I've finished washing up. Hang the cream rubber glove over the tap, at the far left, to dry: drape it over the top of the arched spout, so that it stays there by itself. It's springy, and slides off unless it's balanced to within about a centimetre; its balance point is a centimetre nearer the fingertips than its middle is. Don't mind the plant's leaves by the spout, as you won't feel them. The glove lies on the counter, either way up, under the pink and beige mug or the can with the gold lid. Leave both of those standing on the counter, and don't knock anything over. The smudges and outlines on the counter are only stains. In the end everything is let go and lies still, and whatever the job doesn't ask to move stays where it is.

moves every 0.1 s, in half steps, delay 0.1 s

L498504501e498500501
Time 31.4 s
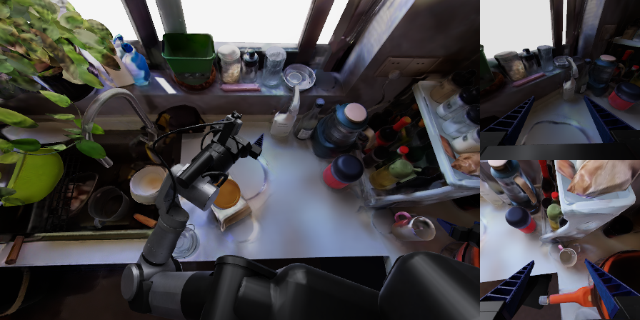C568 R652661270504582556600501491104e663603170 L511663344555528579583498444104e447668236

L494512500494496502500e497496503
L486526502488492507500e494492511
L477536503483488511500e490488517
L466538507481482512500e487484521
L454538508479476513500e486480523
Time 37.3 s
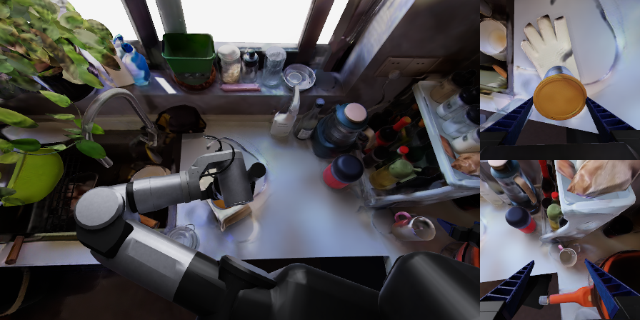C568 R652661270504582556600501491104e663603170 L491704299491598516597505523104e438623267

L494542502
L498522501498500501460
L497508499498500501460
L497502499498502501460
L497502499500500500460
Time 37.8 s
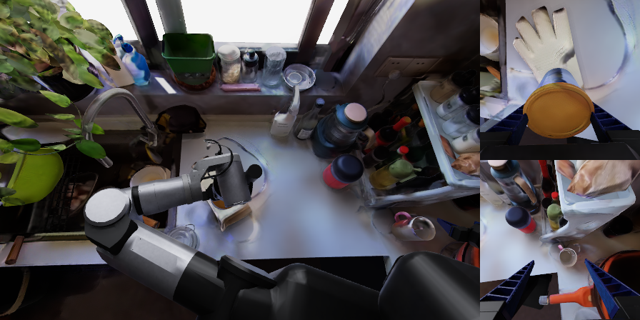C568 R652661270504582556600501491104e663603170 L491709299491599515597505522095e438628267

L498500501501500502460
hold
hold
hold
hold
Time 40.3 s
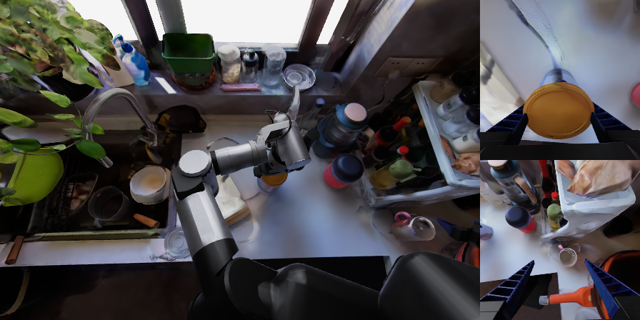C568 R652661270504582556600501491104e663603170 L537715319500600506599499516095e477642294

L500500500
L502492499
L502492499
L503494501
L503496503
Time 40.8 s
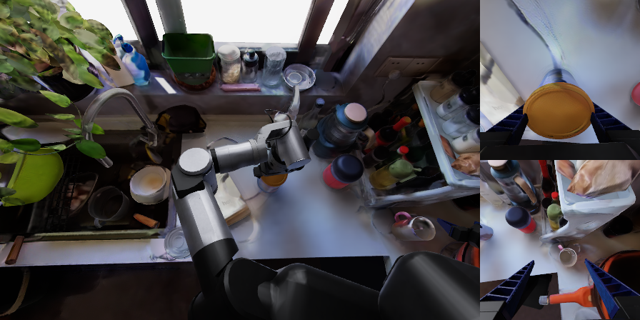C568 R652661270504582556600501491104e663603170 L536715318499600505599500516095e477640295

L503496503
L503496503
L503496503502500499514
L503496501502500499510
L503498501502500499508
hold
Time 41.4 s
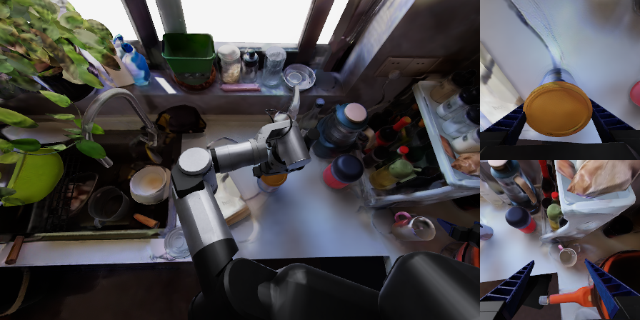C568 R652661270504582556600501491104e663603170 L536714319499600506599500516103e476639295

hold
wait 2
L499480498
L499460498
L501424502
L501402502
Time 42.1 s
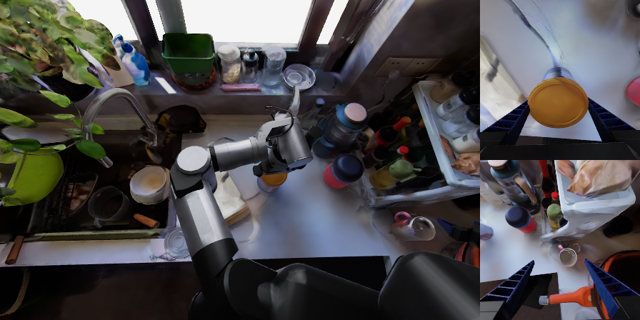C568 R652661270504582556600501491104e663603170 L536707318499600505599500516103e474635295

L485410500501500497495
L465430493500498496495e453436491
L425464481499498492481e408438466
L396486473500498489484
L389502466499496492478
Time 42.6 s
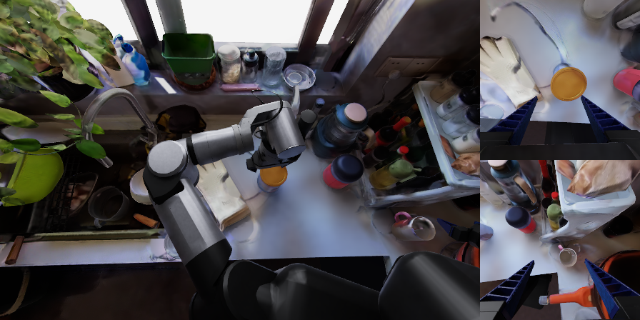C568 R652661270504582556600501491104e663603170 L526691316505600506598494517088e464623292

L401502469499496492486
L429502475497498493487
L450502484498498496493
L477502492
L492502497
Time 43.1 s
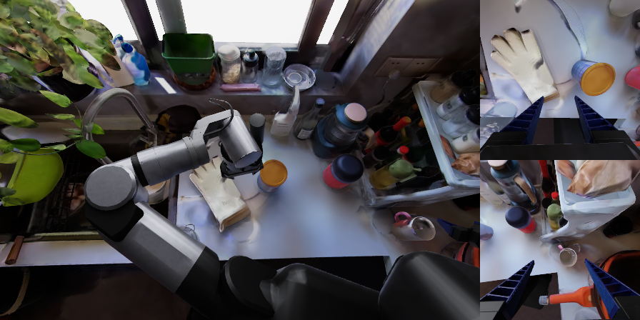C568 R652661270504582556600501491104e663603170 L506691311510599505597489520065e444612276

hold
hold
L501502497497502499500e499502498
L500508494494504496500e497508499
L499516492491504493500e494516496
L499522487487504490500e494524496
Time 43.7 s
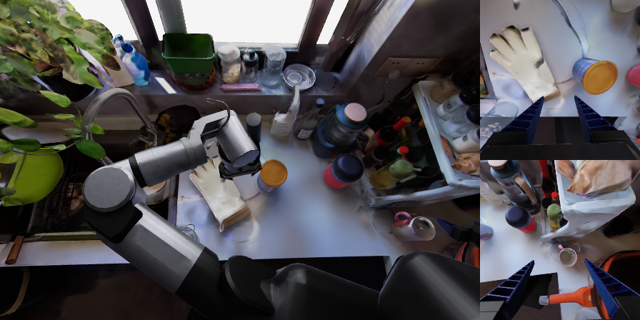C568 R652661270504582556600501491104e663603170 L506693309513599501598487518065e443614275

L498526484483504485500e491530493
L493530483480504482500e489536489
L489532483479502480500e488542486
L484534483479500476500e484544476
L476536484482496473500e480544467
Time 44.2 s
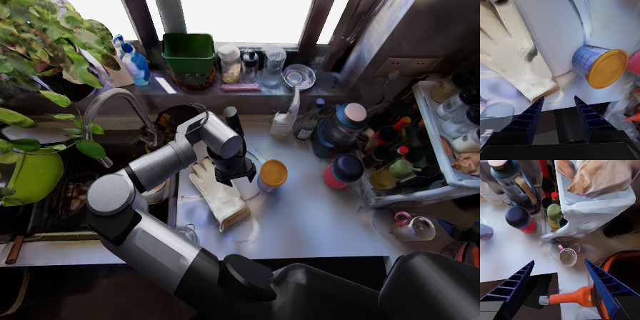C568 R652661270504582556600501491104e663603170 L505700305530594484595473516065e440623271

L466534486484492472500e477544460
L456532488488488470500e476542452
L446530490492484471500e475536445
L433530491498480473500e475530439
L423526492501478476500e477522438
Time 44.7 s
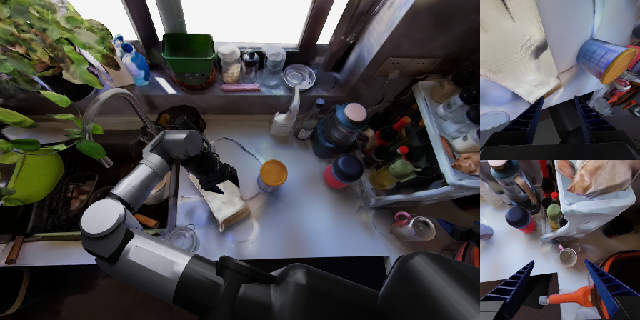C568 R652661270504582556600501491104e663603170 L494708302556581481582450527065e435632259

L415522492503476481500e479516439
L409518490507476484500e481510438
L410514487509478490500e485504441
L415510487508480494500e488498449
L428504488509484496500e491496456
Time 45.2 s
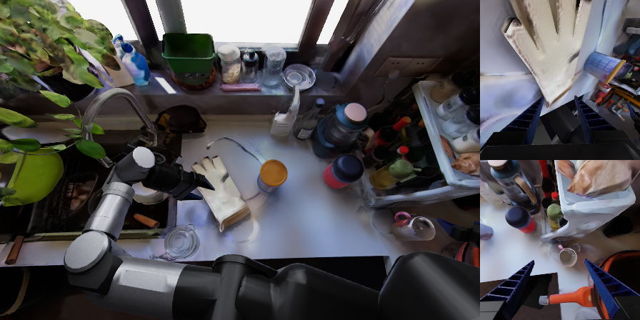C568 R652661270504582556600501491104e663603170 L474712300567574497569438537065e431635246

L443502489507486497500e493496466
L467500492504492498500e496496480
L485500495e499498492
hold
hold
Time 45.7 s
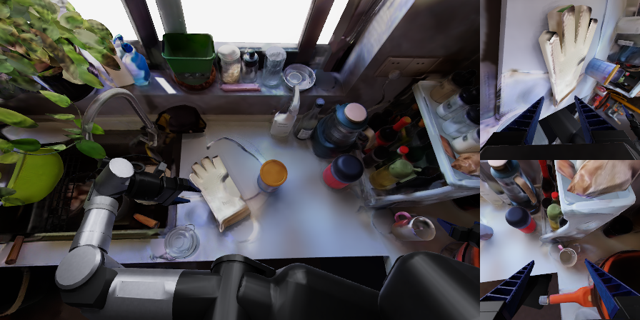C568 R652661270504582556600501491104e663603170 L465712298568573505566436540065e430635240

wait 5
L514512498
L526524496
L536536494
L542538496500498500500
L539536499
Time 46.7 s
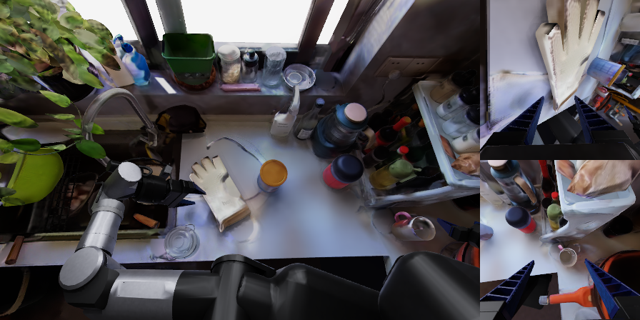C568 R652661270504582556600501491104e663603170 L471719297568573506565436540065e430638239

L533534502
L526532505500500500484
L520530502500500500484
L512522504500500500476
L505516502500500500483
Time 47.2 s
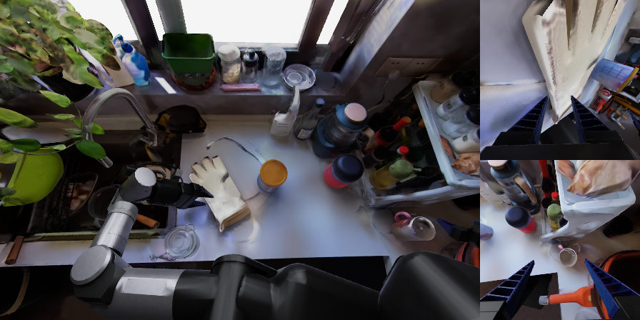C568 R652661270504582556600501491104e663603170 L477726297568573506565436540043e432643240

L502510504500500500480
L502510504500500500487
L502506504500500500470
L501502502500500500472
L501500502502500499475
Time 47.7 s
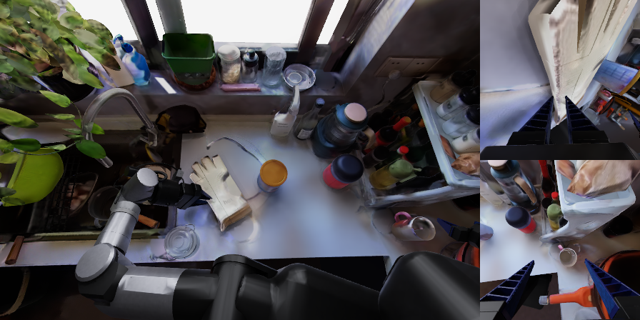C568 R652661270504582556600501491104e663603170 L477728297568573505565436541024e432644240

L501500502502500499477
L501500502500500500477
L501500502501500502477
hold
hold
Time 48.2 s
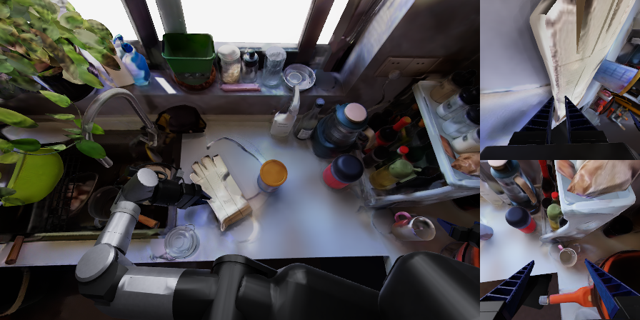C568 R652661270504582556600501491104e663603170 L477728297568573506565436540024e432644240

hold
hold
L500500500500500500482
L499502498500500500485
L499502498500500500485
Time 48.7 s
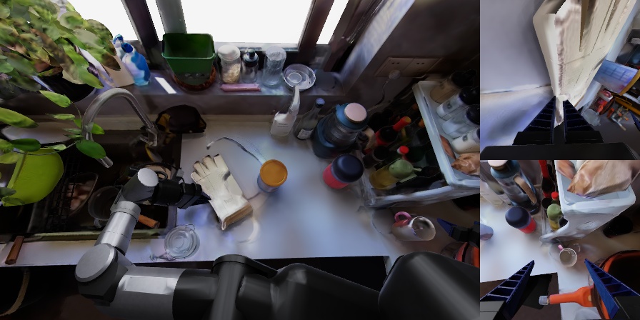C568 R652661270504582556600501491104e663603170 L477728297568573506565436540016e432644240

L500500500500500500485
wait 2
L500484500
L500466500
L499438503
L500420504
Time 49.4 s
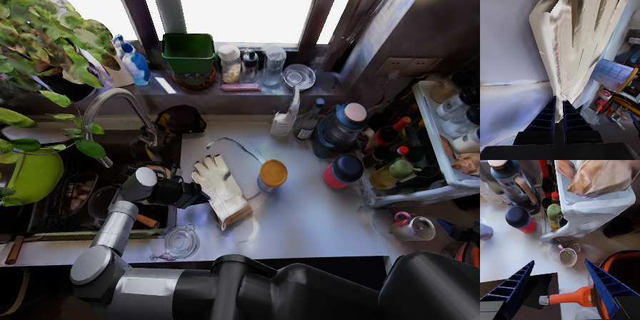C568 R652661270504582556600501491104e663603170 L477723297568573506565436540015e431640239

L498396505
L496380502
L494374502
L491378499
L492398501
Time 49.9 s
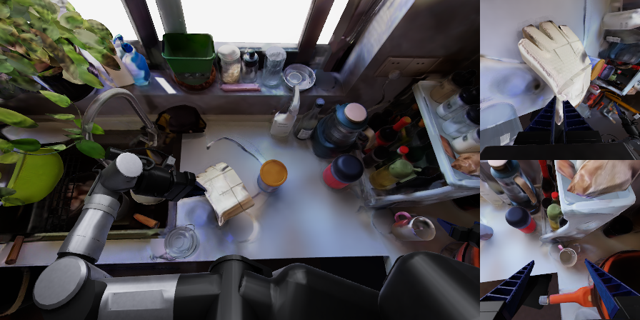C568 R652661270504582556600501491104e663603170 L475692298568573506565436541015e428624235

L493416503
L496442500
L498458501
L500478500
L502492499
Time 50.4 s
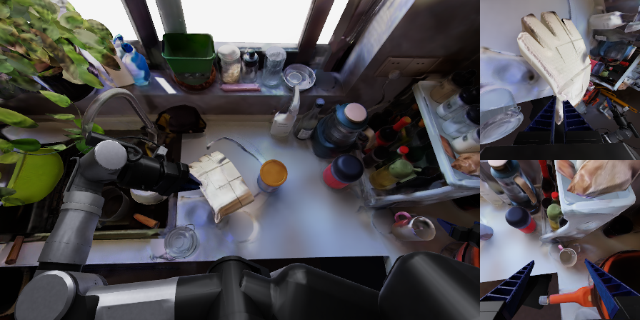C568 R652661270504582556600501491104e663603170 L474679299568573506565436540015e427619233

hold
hold
hold
hold
hold
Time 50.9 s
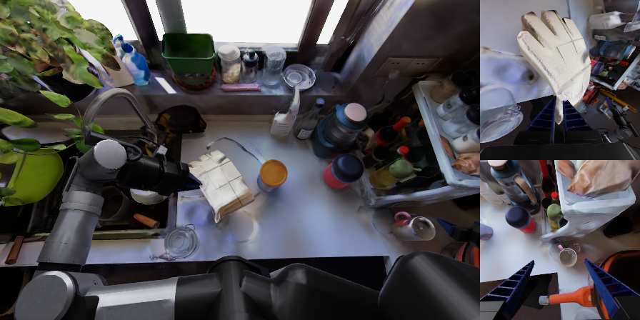C568 R652661270504582556600501491104e663603170 L474679299568573506565436540015e427619233

hold
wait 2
L497482503501498502490
L495464504504494505490
L490438506507490508490
L485420506509488511490
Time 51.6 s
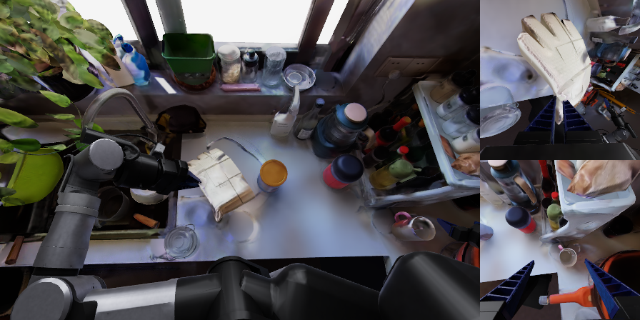C568 R652661270504582556600501491104e663603170 L473671299566575510565437542015e428617230

L482396509512486514490
L480380510515482515490
L477372514516480517490
L477370512516480519490
L474374515516480519490
